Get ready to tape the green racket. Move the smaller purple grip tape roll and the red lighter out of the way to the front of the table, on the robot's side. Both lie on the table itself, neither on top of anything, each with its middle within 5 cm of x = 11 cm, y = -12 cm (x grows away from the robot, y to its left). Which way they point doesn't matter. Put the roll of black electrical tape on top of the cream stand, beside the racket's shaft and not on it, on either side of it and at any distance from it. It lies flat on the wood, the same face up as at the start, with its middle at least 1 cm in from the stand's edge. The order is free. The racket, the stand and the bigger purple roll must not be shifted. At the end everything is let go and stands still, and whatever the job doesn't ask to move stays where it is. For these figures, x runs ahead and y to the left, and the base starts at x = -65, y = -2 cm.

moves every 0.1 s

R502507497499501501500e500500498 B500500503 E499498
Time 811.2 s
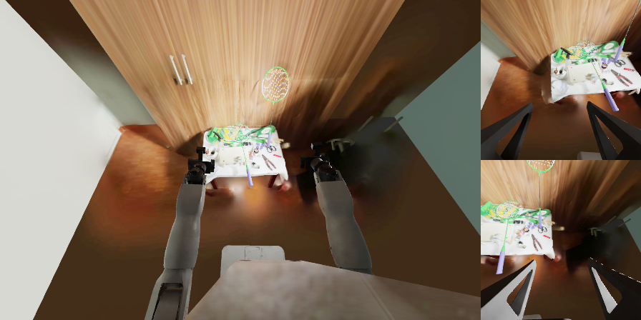C560 R592678360509561579599484501090e583647208 L445682357492564576599514498089e452647207 E500560

R506524489497503504500e499500494 L499502498
R512549475493506507500e498500486 L499502498
R520577456488510509500e497500477 L499502499
R526596437485514511500e496499471 L499502499
R526607420483517513500e495498466 L499502499
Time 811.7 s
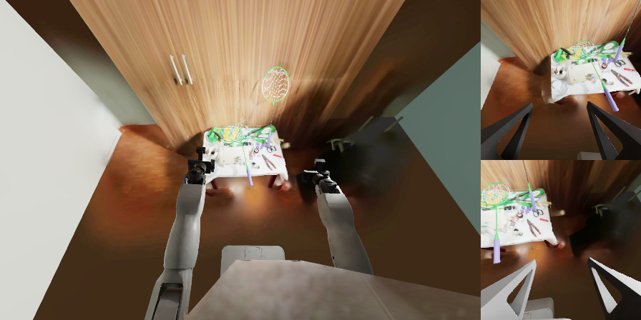C560 R601707342510574567599497488090e583647200 L445682357492564576599514498089e452647207 E500560

R527612403481519514500e494497463 L500502499
R527612387480521513500e494495462
R516568426487514507500e496497475
R513563420487514507500e496496476
R515565404486519509500e496495474
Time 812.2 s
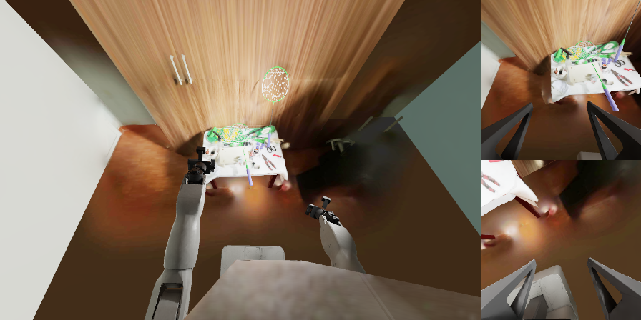C560 R612748299512590542591508458090e581645185 L445682357492564576599514498089e452647207 E500560

R519573380483524508500e495493469
R512551408486514504500e497494476
R506541415488512504500e496494478
R504533425490514504500e496495483
R504529431491515503500e496496486
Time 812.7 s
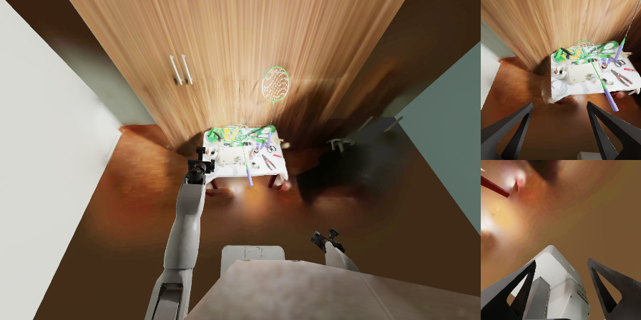C560 R618771256512598518575503434090e580642175 L445682357492564576599514498089e452647207 E500560

R503520446493510501500e497496488
R500510471496504501500e498498493
R497503494
R497499508
R498499508
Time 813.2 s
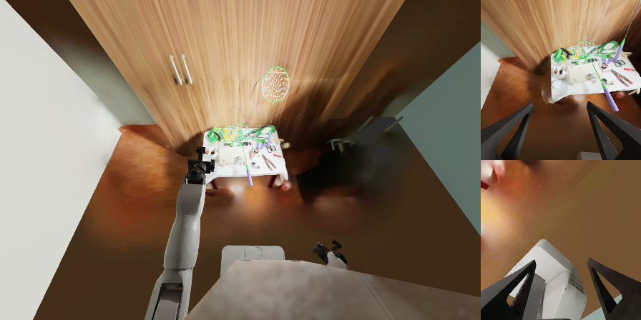C560 R620775243513599511571499430090e580641171 L445682357492564576599514498089e452647207 E500560

R498500504
R498501501
hold
hold
B505499504
B510499508
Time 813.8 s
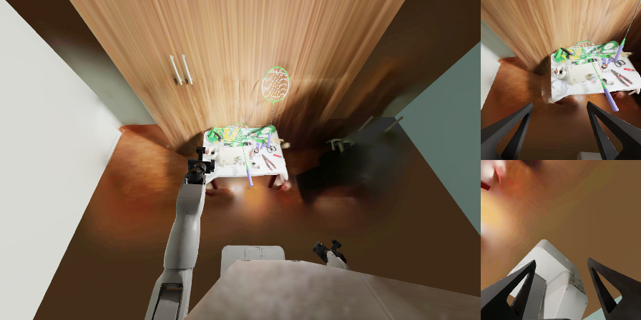C560 R619775244513599512571499430090e580641172 L444682357492564576599514499089e452647208 E500560

B515498511
B519498513
B520497513
B520497513
B520497513
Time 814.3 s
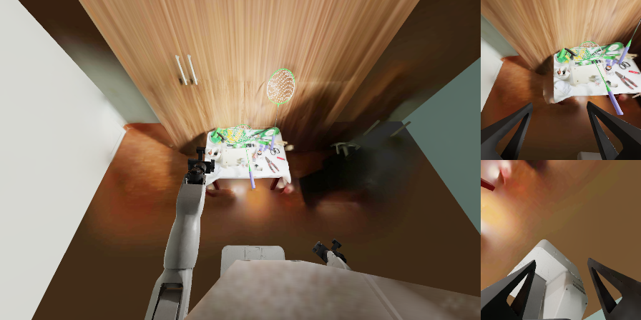C560 R617780246513599511570499429090e576646174 L443687360492564576599514498089e449652210 E500560

B520497513
B520496512
B520496512
B520496512
B520496513
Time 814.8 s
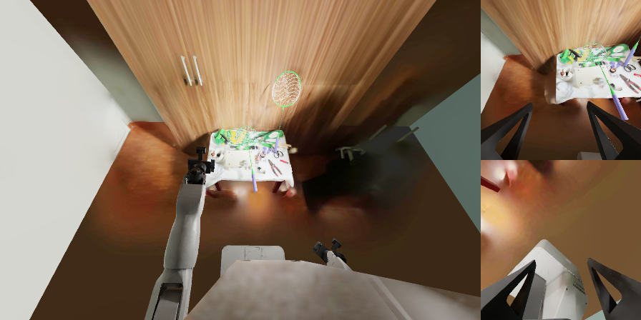C560 R617779243513599511570499429090e577645171 L443686357492564576599514498089e450651207 E500560

B521497513
B521497513
B521497513
B520497513
B520496513
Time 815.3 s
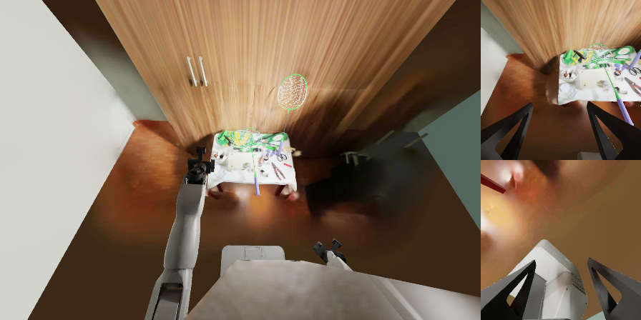C560 R619779246513599512571499429090e579645174 L444686360492564576599514498089e452651210 E500560

B520496513
B520496512
B520496512
B520496513
B520496513
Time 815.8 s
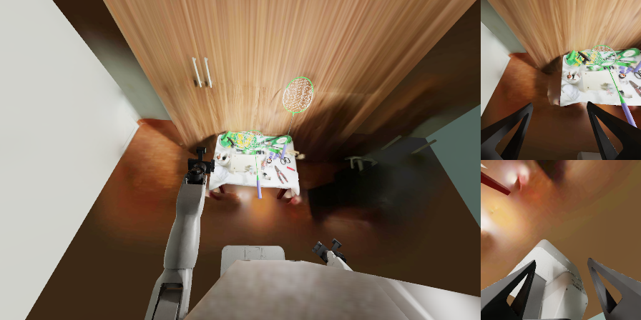C560 R619780243513599512571499429090e579647171 L445688357492564576599514498089e452653207 E500560

B520497513
B520497513
B520497512
B520497512
B520497513
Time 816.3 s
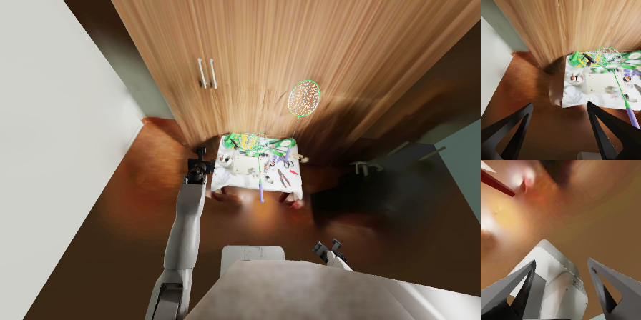C559 R618777248513599512571499429090e578643176 L443684361492564576599514498089e451649211 E500560

B521497513
B521497513
B521497513
B521498512
B520498512
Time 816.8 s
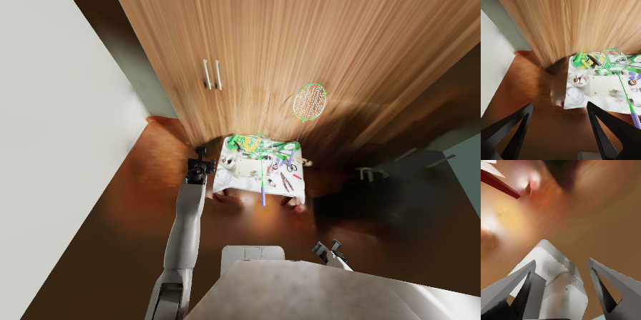C560 R613779242513599511570499429090e573646171 L439687357492564576599514498089e446652207 E500560

B520498513
B520498513
B520498513
B521499513
B521499513
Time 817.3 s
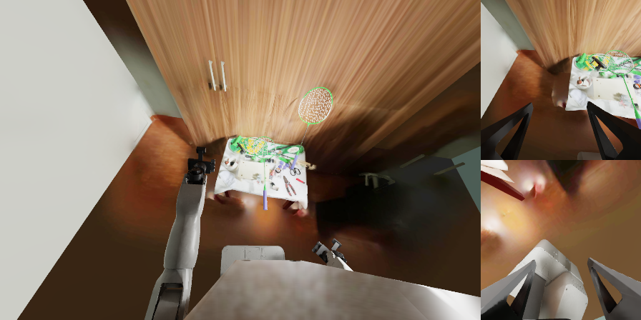C559 R619780247513599512571499429090e579647175 L444688361492564576599514498089e452653211 E500560

B521499513
B521499512
B520498512
B520498512
B520498513
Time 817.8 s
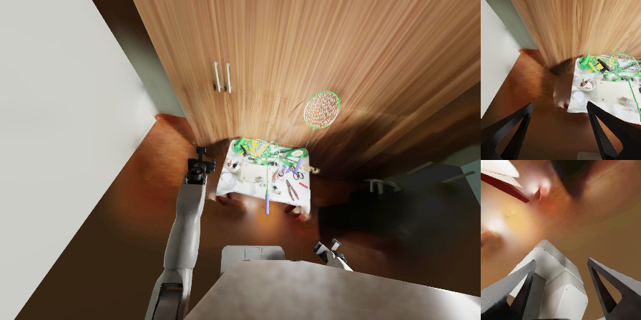C559 R615778246513599511570499429090e574644174 L441685361492564576599514498089e447651211 E500560

B521499513
B521499513
B521499513
B521498513
B520498513
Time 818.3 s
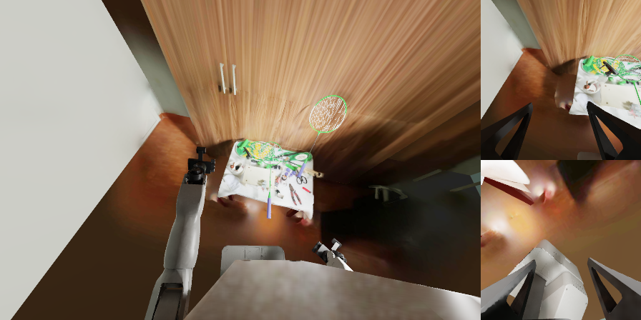C560 R615781247513599512571499429090e575647175 L441688361492564576599514498089e448653211 E500560

B520498512
B520498512
B521499513
B521499513
B521499513
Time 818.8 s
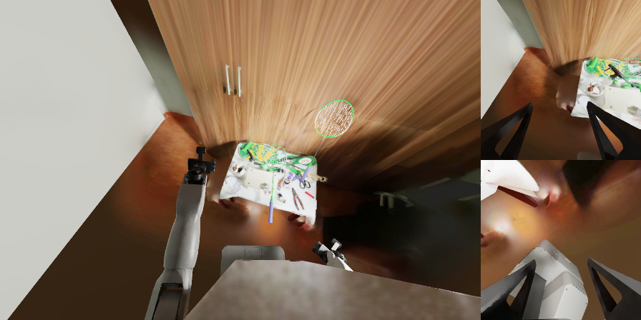C560 R616781243513599512571499429090e576648171 L441689357492564576599514498089e449654207 E500560

B521498513
B521498512
B521498512
B521498513
B520499513
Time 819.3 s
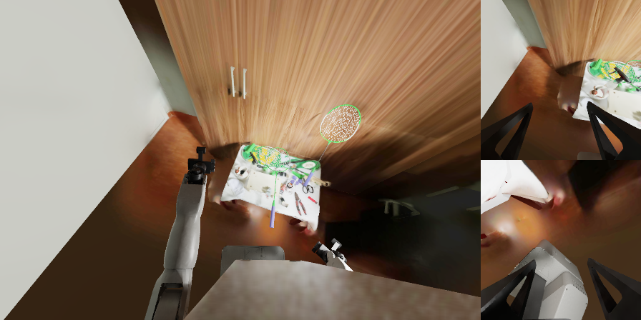C561 R618785243513599512571499430090e579651171 L442692355491564576599514499089e451657205 E500560

B520499513
B520499513
B521498512
B521498512
B521498512
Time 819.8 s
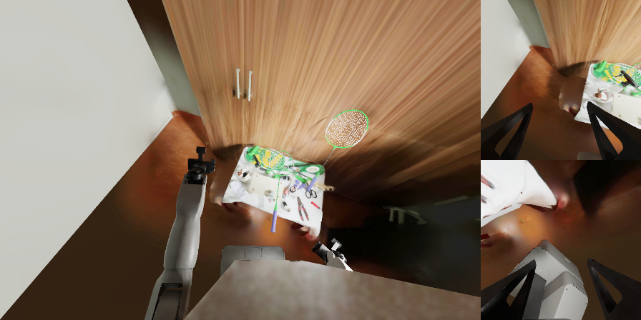C560 R617778244513599511570499429090e576645172 L443686359492564576599514498089e449651209 E500560

B521498513
B521498513
B521498513
B520498513
B520498513
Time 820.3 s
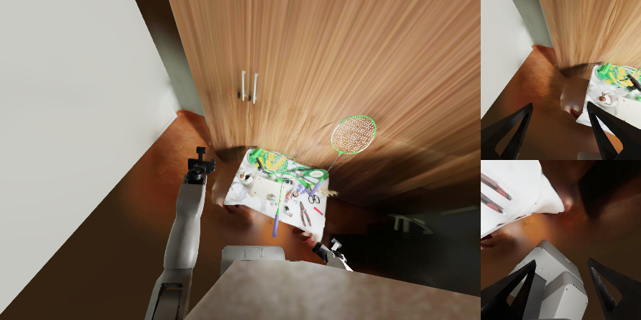C560 R616778246513599512571499429090e576644174 L441686360492564576599514498089e449651210 E500560

B520498513
B521498513
B521498512
B521498512
B521498513
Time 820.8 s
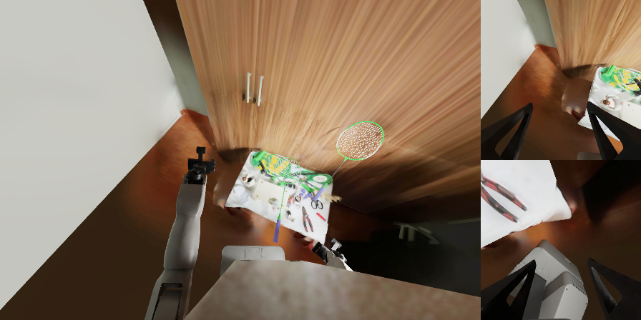C560 R617777246513599512571499430090e577643174 L442684359491564576599514499089e450650209 E500560

B521499513
B521499513
B521498513
B521498513
B520498513
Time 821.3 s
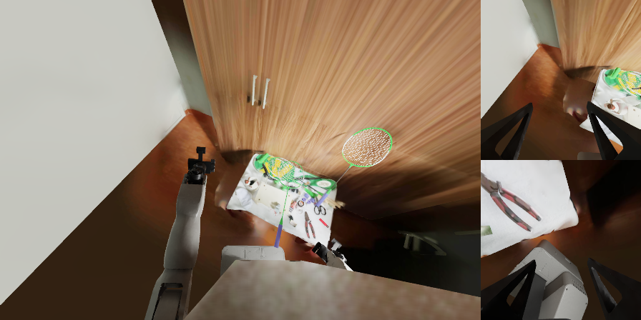C560 R623776245513599512571499430090e584642173 L448683358491564576599514499089e456648208 E500560

B520498512
B520498512
B521498512
B521498513
B521498513
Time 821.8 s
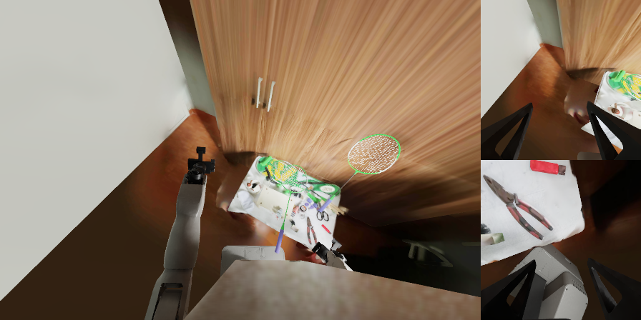C560 R619778248513599512571499429090e579645176 L444686361492564576599514498089e452651211 E500560

B521498513
B521498513
B521498513
B521498513
B521498513
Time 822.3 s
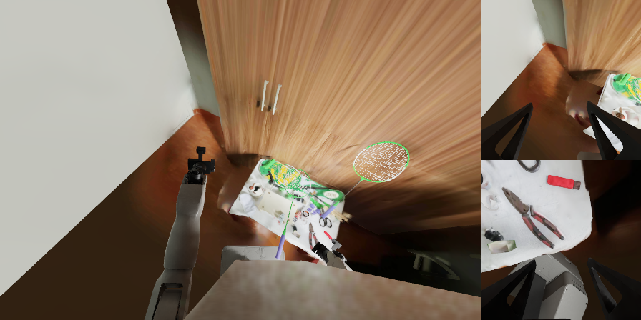C561 R617780242513599512571499429090e577647170 L443688356492564576599514498089e450653206 E500560

B520498513
B520498512
B520498512
B521498513
B521498513
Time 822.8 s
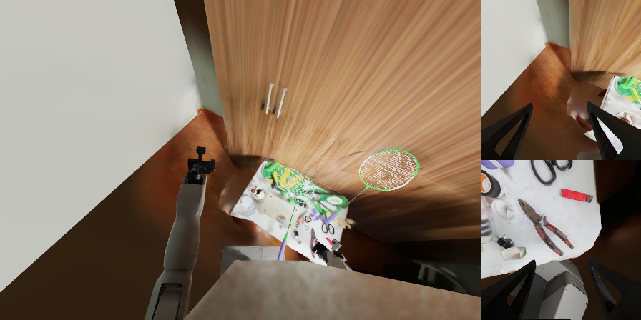C560 R619783242513599512571499429090e579649170 L444691356492564576599514498089e452656206 E500560

B521498513
B521498513
B521498513
B521498513
B521498512
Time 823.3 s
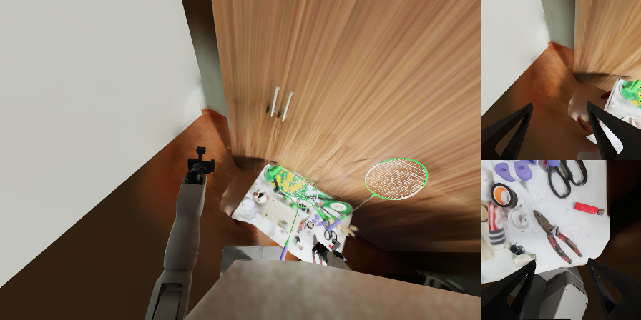C559 R623779246513599512571499429090e584645174 L449686359492564576599514498089e456651209 E500560

B520498512
B520498512
B520497513
B521497513
B521497513
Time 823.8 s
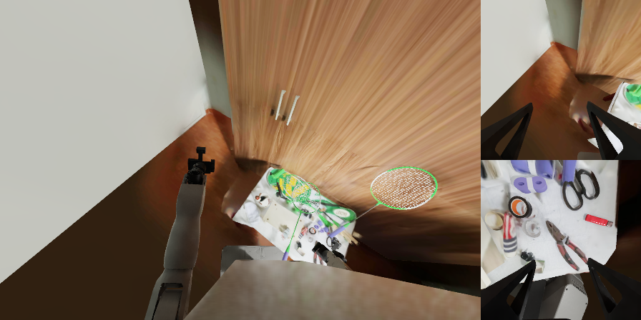C559 R618779249513599512572499430090e579646177 L442687361491564576599514500089e451652211 E500560

B521498513
B521498513
B521498513
B521498513
B521498512
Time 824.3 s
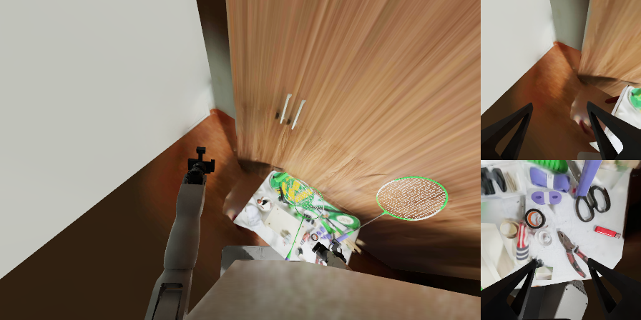C560 R619779244513599512572499430090e580646172 L443687356491564576599514499089e452652206 E500560

B521498512
B520497513
B520497513
B520497513
B521498513
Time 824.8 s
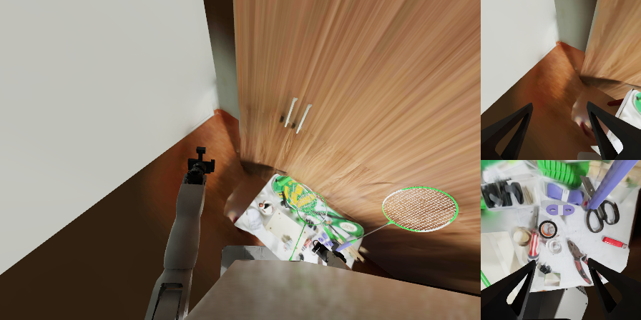C560 R620780244513599511570499429090e580646172 L446687358492564576599514498089e453652208 E500560

B521498513
B521498513
B521498512
B521497512
B521497512
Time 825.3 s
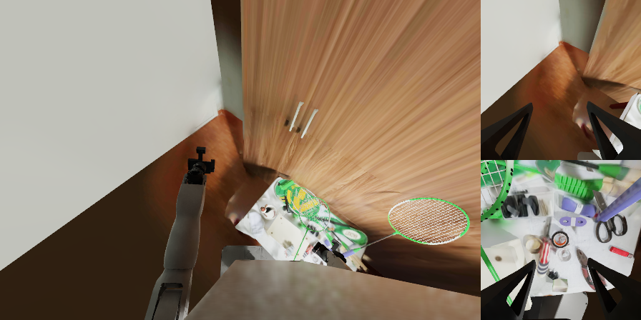C560 R621779244513599512571499429090e581646172 L447687358492564576599514498089e454652208 E500560

B516498509
B511499505
B506499502
hold
hold
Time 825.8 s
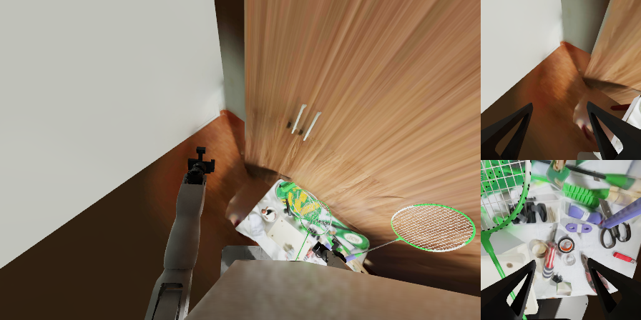C560 R616779242513598512570499428090e575645171 L443686358493564576599514497089e449651208 E500560

hold
hold
R501504500500504500480
R502507500500507500480
R502510500500511500489
R501512501500512500500
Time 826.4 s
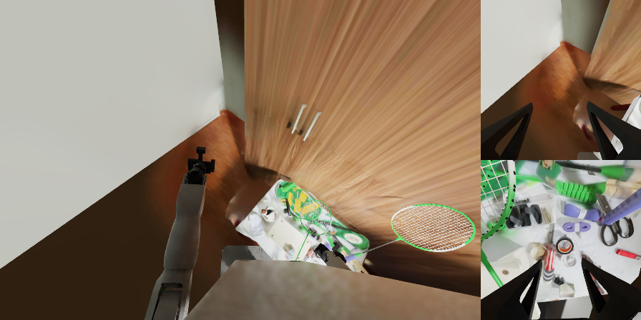C560 R617781241513599510562500422068e573646174 L443686358493564576599514497089e449651208 E500560

R501513502500512500500
R501513502500512500500
R502512502501512499500
R503512501501512499500
R501512500500512500500
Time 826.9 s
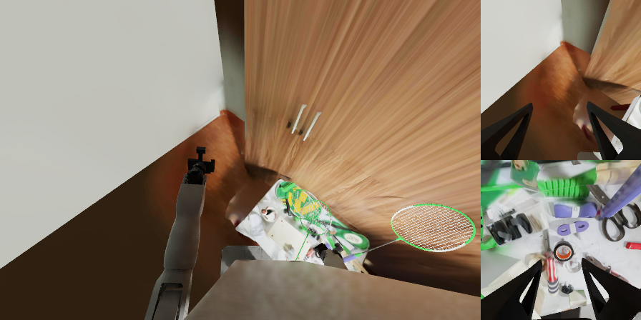C560 R619787241516598508544500410068e570649182 L443686358493564576599514497089e449651208 E500560

R501512500499512500500
R501512503500507500500e505503515
R500513504500503500500e509503514
R503508501
R506506501
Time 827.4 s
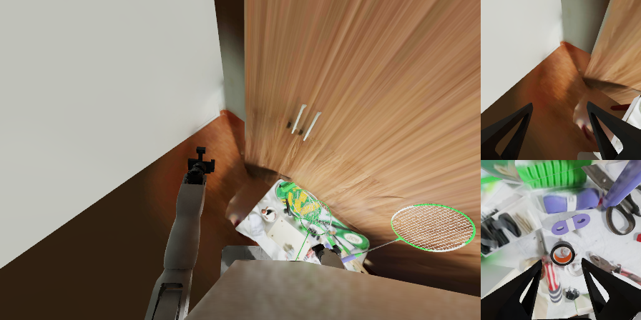C560 R618793240516599505536499407068e571650188 L443686358493564576599514497089e449651208 E500560

R505506502
R503508502
R502505502
R503505503
R503506501
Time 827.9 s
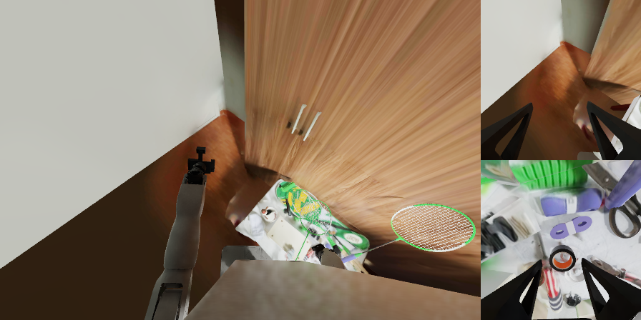C560 R619796240516599505535499406068e573651192 L443686358493564576599514497089e449651208 E500560

R503507502
R503504503
R502502503
R502500502
R502500502
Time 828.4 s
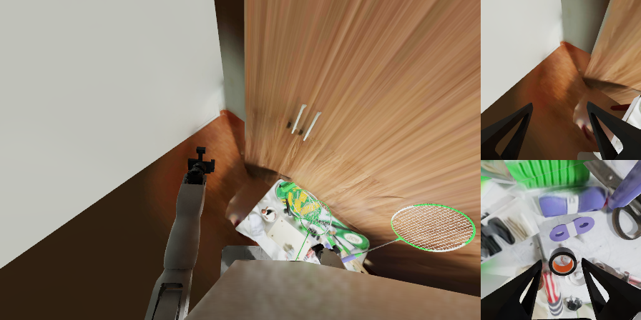C560 R619797240516599505535499406068e574651194 L443686358493564576599514497089e449651208 E500560

hold
R502500501
hold
hold
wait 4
R500500500500500500494
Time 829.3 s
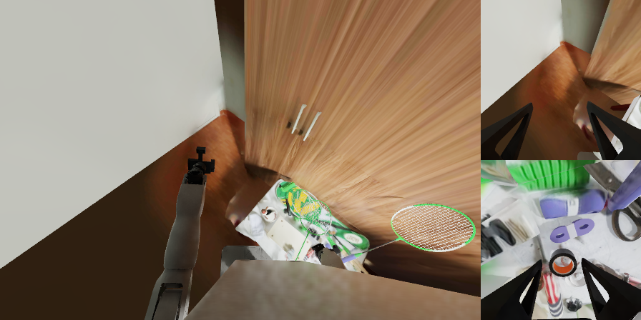C560 R619797241517598505535499406067e574651194 L443686358493564576599514497089e449651208 E500560

R500500500500500500494
R500500500500500500488
R500500500500500500488
R500500500500500500488
R500500499500500500488
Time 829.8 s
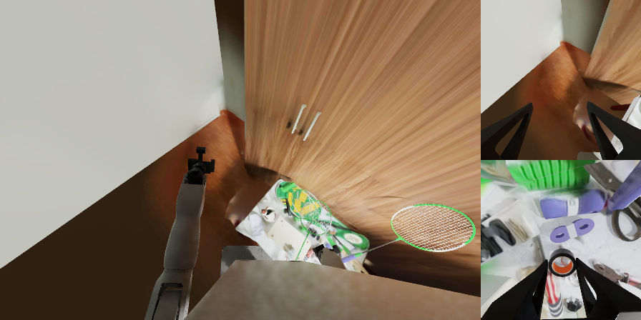C560 R619797241517598505535499406047e574651194 L443686358493564576599514497089e449651208 E500560

R500501499500500500488
R499501499500500500488
R500500500500500500494
R500500500500500500494
R500491500500500500494
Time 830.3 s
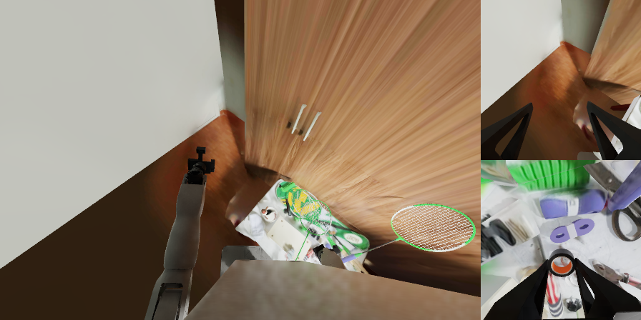C560 R620797241517598506536499407045e573651193 L443686358493564576599514497089e449651208 E500560

R500482500500500500504
R500465499500497500500
R496455493500495501500
R491447493500491501500
R487445496499489500500
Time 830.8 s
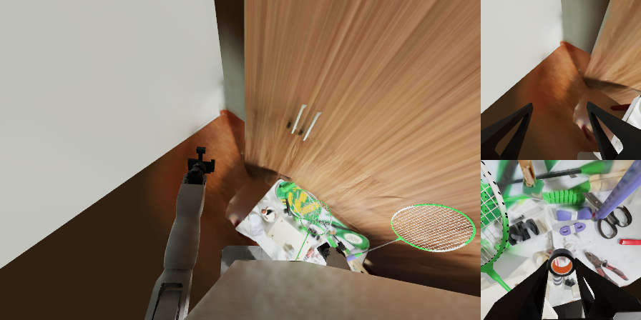C560 R619777243516598508544500410045e568647176 L443686358493564576599514497089e449651208 E500560

R478463505499491500500
R469482512500493500500e497494484
R463492519500494501500e499498495
R477495512500496501500
R486497511500498499500
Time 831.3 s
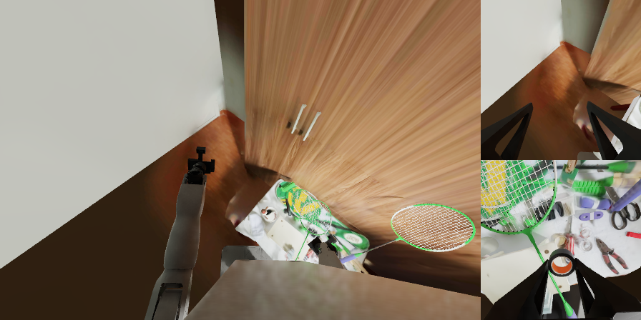C560 R604768250514598510555501416045e565645168 L443686358493564576599514497089e449651208 E500560

R481499512500497499500
R470500517500496500500
R472500516500497501500e500502504
R473500517500497501500e502502506
R477499517500496500500
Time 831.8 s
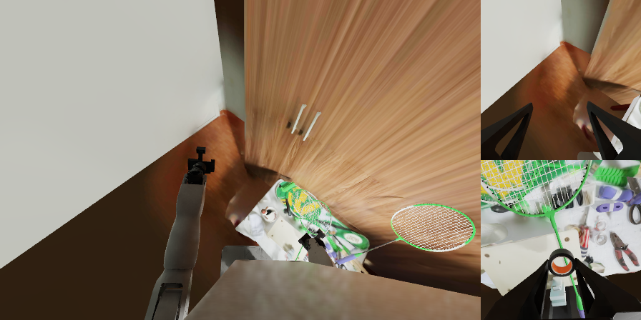C560 R591769256513599510560501420045e564645170 L443686358493564576599514497089e449651208 E500560

R478499518500496498500
R481499515
R476501514500498501500e501503507
R480503511500498500500e504503507
R485503510500497500500
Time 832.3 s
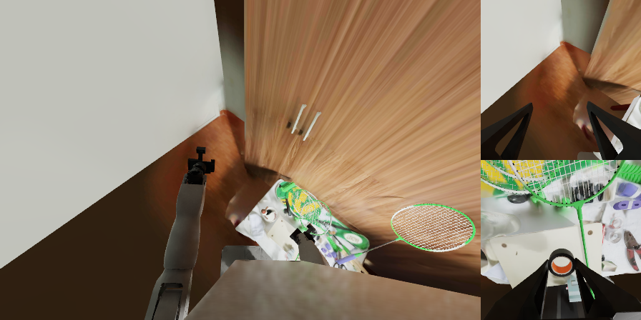C560 R580769263512599511564501424045e563646174 L443686358493564576599514497089e449651208 E500560

R491501510
R493500508500499499500
R495504505
R495507502e506502506
R497509501e508502506
